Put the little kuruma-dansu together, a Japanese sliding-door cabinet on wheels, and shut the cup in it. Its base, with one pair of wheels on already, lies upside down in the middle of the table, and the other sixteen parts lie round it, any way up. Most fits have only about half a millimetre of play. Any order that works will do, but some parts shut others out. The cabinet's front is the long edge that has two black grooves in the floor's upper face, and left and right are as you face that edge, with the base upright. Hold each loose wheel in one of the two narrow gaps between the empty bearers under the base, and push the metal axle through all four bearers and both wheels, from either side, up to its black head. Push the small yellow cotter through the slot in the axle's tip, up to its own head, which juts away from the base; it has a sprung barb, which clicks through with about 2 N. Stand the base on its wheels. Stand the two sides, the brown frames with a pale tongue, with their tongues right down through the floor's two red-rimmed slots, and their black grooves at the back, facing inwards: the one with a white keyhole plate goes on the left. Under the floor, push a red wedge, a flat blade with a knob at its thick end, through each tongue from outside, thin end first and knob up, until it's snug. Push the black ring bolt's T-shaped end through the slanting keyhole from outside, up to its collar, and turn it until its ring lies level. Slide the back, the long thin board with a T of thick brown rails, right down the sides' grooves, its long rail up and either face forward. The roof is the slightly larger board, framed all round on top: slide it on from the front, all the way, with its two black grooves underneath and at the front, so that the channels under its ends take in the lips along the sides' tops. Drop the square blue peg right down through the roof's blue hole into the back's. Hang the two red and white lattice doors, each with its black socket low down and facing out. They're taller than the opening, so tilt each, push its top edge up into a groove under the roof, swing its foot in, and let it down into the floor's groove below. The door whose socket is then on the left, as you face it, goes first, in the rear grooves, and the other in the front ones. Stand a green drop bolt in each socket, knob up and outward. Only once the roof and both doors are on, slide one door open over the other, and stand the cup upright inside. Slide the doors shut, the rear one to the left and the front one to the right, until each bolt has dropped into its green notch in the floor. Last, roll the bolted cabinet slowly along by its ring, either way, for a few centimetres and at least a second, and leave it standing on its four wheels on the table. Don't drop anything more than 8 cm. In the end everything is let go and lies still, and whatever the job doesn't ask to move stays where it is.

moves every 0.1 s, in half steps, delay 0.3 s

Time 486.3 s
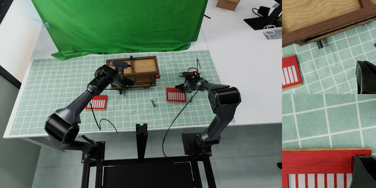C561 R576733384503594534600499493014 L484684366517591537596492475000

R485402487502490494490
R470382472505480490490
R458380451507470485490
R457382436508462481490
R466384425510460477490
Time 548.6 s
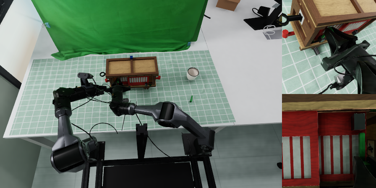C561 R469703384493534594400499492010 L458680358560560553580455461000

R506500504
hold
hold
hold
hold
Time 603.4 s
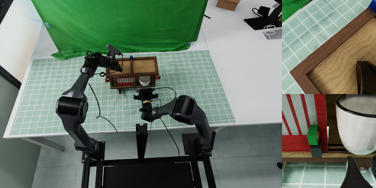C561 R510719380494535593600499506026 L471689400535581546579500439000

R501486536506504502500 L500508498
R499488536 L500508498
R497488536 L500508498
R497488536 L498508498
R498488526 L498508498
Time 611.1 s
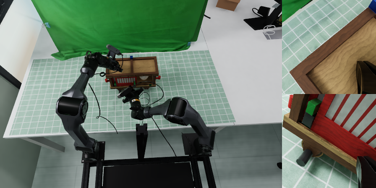C561 R487717382479534592581453535000 L471689400535581546579500439000

R518502499 L498508498
R532502500 L498508498
R544496501 L498508498
R550494502 L500508498
R554494502 L500508498
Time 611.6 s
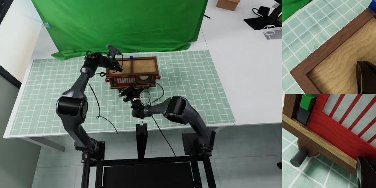C561 R489718383479534592580451536000 L471689400535581546579500439000

R556494504 L500508498
R558494504 L500506498
R558494504 L500506498
R558494504 L498508498
R558492504 L498506498
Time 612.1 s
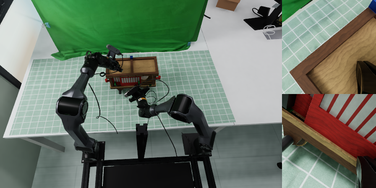C561 R498719384478535591579452537000 L471689400535581546579500439000

R554490504 L498506498
R540488503 L500508498
R532486502 L500508498
R528484502504504502500 L498506498
R530486504504504502500 L498508498
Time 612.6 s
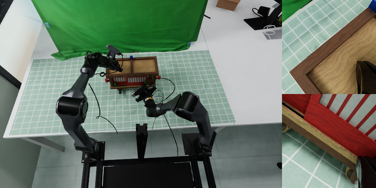C561 R508720384478536591579452538000 L471689400535581546579500439000

R530486504506504502500 L498506498
R524486504506504502500 L500506498
R524486504504504502500 L500508498
R526484504504504502500 L500508498
R524486504504504504500 L498508498
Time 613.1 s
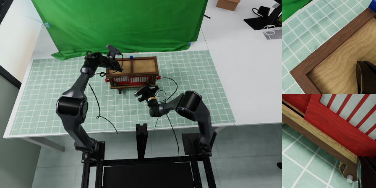C561 R511719384478536591579452538000 L471689400535581546579500439000

R524488502504504504500 L498506498
R524488502504504504500 L498506498
R522488502504504502500 L500508498
R518486503506504502500 L500508498
R514486503506504502500 L500506498
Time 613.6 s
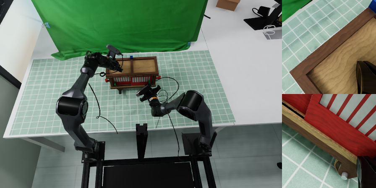C561 R513719384478536591579452538000 L471689400535581546579500439000

R512486503506504502500 L498508498
R512486503504504502500 L498508498
R512486503504504502500 L498508498
R510488503504504502500 L500508498
R508492503 L500508498
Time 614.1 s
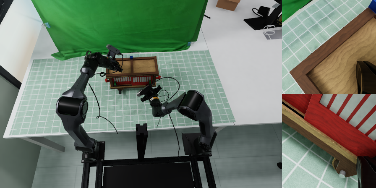C561 R514719384478536591579452538000 L471689400535581546579500439000

R506496500 L500506498
R504500498 L498506498
L498508498
L498506498
R496500500 L500506498
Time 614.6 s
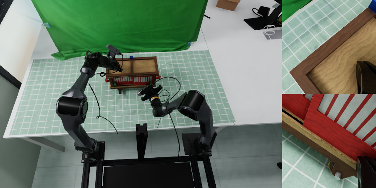C561 R515717385479534592580452536000 L472689400536581546579500439000

R488500499 L500506498
R489496489 L498506498
R489492481 L498508498
R490490475 L498506498
R491492481 L500506498
R491496481 L500506498
R491498481 L500506498
R494498477 L498506498
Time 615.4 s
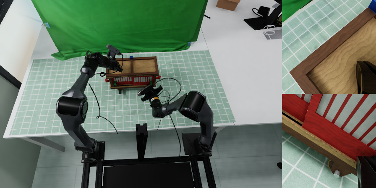C561 R515716383481534592581453534000 L472689400536581546579500439000

R494496477 L498506498
R494496477 L500506498
R493498483 L500506498
R491500489 L500506498
R490502493 L498506498
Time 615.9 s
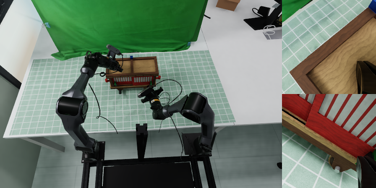C561 R516715380481534592581453534000 L472689400536581546579500439000

R490502493 L498508498
R490502495 L498506498
R490500495 L500506498
R492502495 L500506498
R494502498 L500506498
R496500498 L498506498
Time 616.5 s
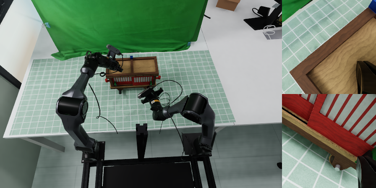C561 R516715378481534592581453534000 L472689400536581546579500439000

L498506498
L498506498
L500506498
L500506498
R500478480500498506500 L500474498
R501456460501500510500 L500440498500500500500
R505428436501498518500 L492408495498492494514
R508412424500498522500 L484376495499482486507
R516404419498498528500 L476380502496464474507
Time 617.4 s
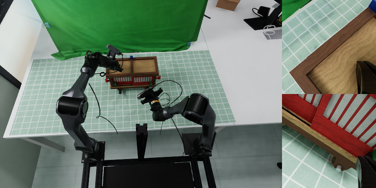C561 R514712376479533592581453535000 L472689400535582545579499439000

R525406416494498532500 L467396506493452465500
R537414413487496535500 L467414508491444459510
R543420411485492537500 L469420510491442455508
R544440421481490535500 L473420510492442451511
R543456431480490531500 L473418510492444451508
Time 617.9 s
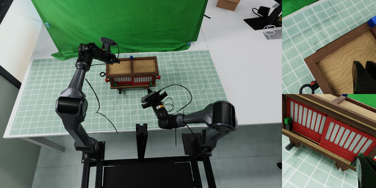C561 R515692360469529591587471539000 L468677401536582544588484456012

R529480458487494517500 L475418510492444451510
R516496479492498505500 L475420510492444451507
R506504494 L473428508490446449510
R504504500 L471432508490446449507
R504502502 L471444506486448451509
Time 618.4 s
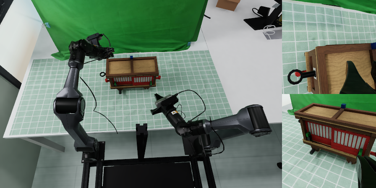C561 R522680345456530585588497547000 L461670404540577549589455498029

R502502502 L473452506484448451507
L474464504482450452510
L474478504478452452507
L474494502473452454506
L474504498471454454500
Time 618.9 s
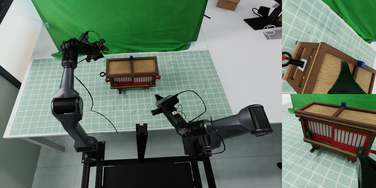C561 R523680345457531585588497547000 L454666407543572554560432542046

L476514496469454456500
L476520494467454455500
L479526492465456457500
L479532488463456457500
L479538484463456459500
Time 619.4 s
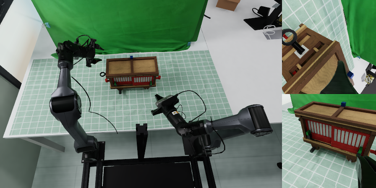C561 R523680345457531585588497546000 L448673407546572552523434571051

L481540483461456461500
L483544481461456463500
L486548477459458463500
L488550473459458465500
L490550471459458465500
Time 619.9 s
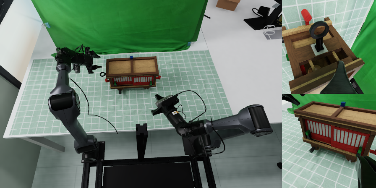C561 R523680345457531585589497546000 L443688403550575544478462590051

L494538471466464471500
L498528476472470476500
L499504490485482485500
L500486500497490492500
L500474506504496496500
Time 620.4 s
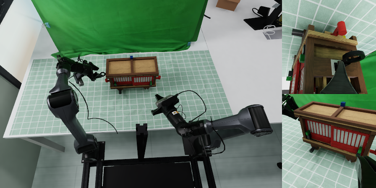C561 R523680345457531585589497546000 L441703397555576535451496587051

L502472506506498498500
L502470506506498498500
L502470506506498498500
L500472506
L500476504
L500482504
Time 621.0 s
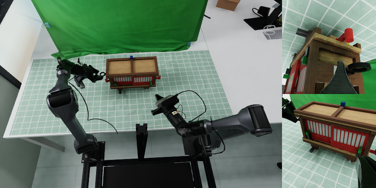C561 R523680345457531585589497546000 L441705395556576533446504584051

L500492502
hold
hold
hold
L508510505
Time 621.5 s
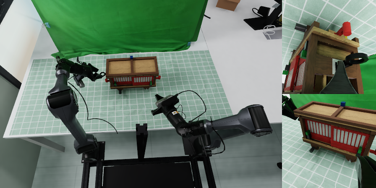C561 R523680345457531585589497546000 L441702396556575535445502584051

L515518509
L515522511
L515528513
L513532511498500500500
L513532509
L512530507
L512528507
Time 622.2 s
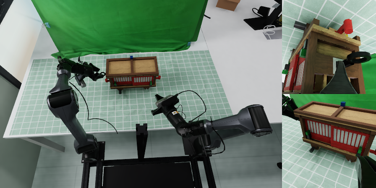C561 R523680345457531585589497546000 L443703397557574535445502584051

L511528509
L510528507
L508526507
L506522504
L504520502
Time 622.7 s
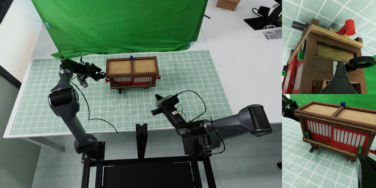C561 R523680345457531585589497546000 L445705399557574535445503584051

L504518502
L502518502
L502516500
L502510500
L500504500
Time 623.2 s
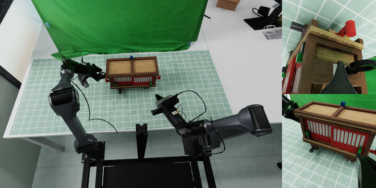C561 R523680345457531585589497546000 L445707399557574535445503584051

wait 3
L502502502
L504502502
L502502502
hold
L500500502500500498460
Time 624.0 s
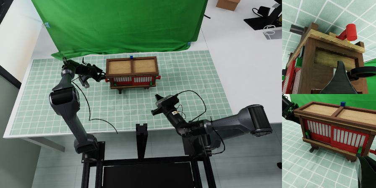C561 R523680345457531585589497546000 L446709399557575534445503584051

L500500502500500498460
L500498502500500500463
L498498502500500500467
L498498502500498500467
L498498502502500500467
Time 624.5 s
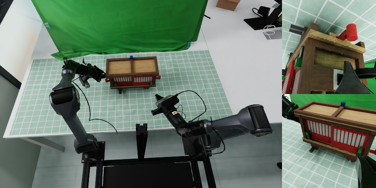C561 R523680345457531585589497546000 L446709399557574534445503584034

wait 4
L506498500
L510498501
L512500501
L516500501
L518500501
L518500499
L518500499
L518500499
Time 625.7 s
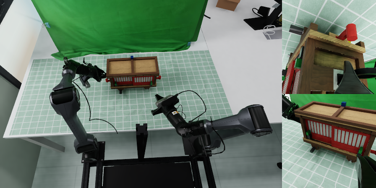C561 R523680345457531585589497546000 L447709400557574534446503584034

L518500499
L518500499
L518500497
L518500497
L518500497
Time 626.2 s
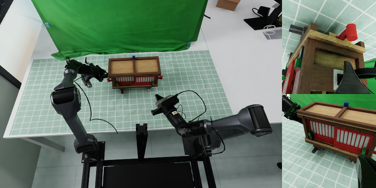C561 R523680345457531585589497546000 L449709400558574534446503584034

L518500497
L516500497
L516500497
L516500497
L516500497
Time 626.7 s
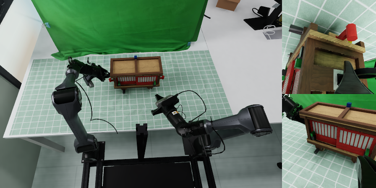C561 R523680345457531585589497546000 L453709400558574535446502584034

L516500497
L516500497
L516500497
L516500497
L516500497
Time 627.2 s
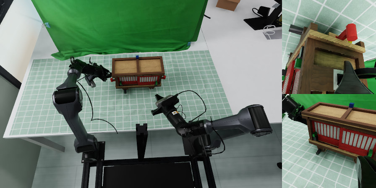C561 R523680345457531585589497546000 L455709400558574535446502584034

L516500497
L512500497
L508500497
L504500496
L504500496
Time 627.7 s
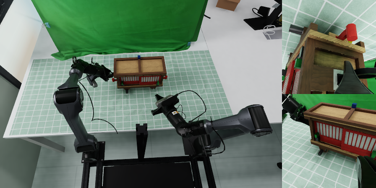C561 R523680345457531585589497546000 L457709401558574534446502584034

L502500496
hold
hold
hold
hold
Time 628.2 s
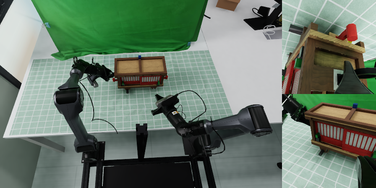C561 R523680345457531585589497546000 L458709400557574535445502584034

L502500498498500500514
L500500498500500500512
L500500500500500500510
hold
L498498502
L498498502
L498498502
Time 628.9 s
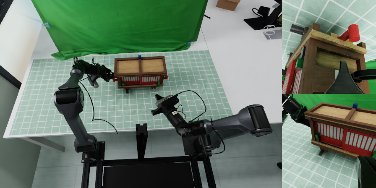C561 R523680345457531585589497546000 L458709400557574535445503584044

L498498502
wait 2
L488484493
L477470486
L467460481
L466458473
L466458471
L466458471
L477472480
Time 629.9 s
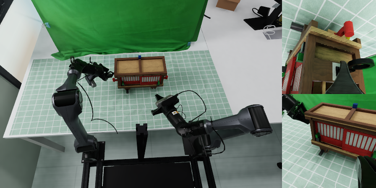C561 R523680345457531585589497546000 L455705399557574537445501583044

L489486487
L497496492
L498500494
L498500494
L498500496
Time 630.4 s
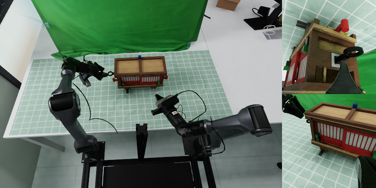C561 R523680345457531585589497546000 L450698396557574537445501583044

hold
hold
hold
hold
R502492528498500506500 L487486489515514511500
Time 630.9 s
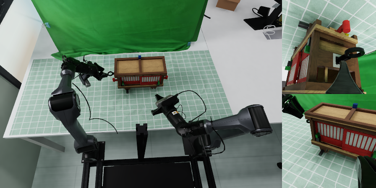C561 R523680345457531585589497546000 L450698395557574535445502584044

R506482557495500510500 L476472478531526520500
R514472579493496513500 L470464468544540529500
R519458588495492516500 L471468462548544534500
R536452585497492514500 L473474462547546538500
R550450580499492508500 L473476464547546540500
R569456568498494502500 L475478466547544542500
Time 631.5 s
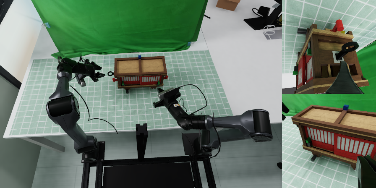C561 R527679356459532586590501543000 L446693392554574540458482589044

R582462558498494498500 L475480466547544544500
R593472539495496492500 L475482466545544546500
R602480526493496487500 L472484468546544548500
R608490506487500487500 L472486468544542550500
R609496492485502485500 L474486468544542550500
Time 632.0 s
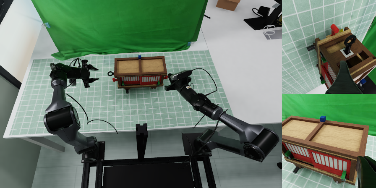C561 R543674373460535585591504541000 L442686383550573547497447585044

R608504474481504484500 L476488470542540551500
R607510462477506484500 L476488470540540553500
R600514448473508488500 L478490470540540553500
R593516439471510490500 L478492468538540555500
R573514439475508492500 L480496468536540557500
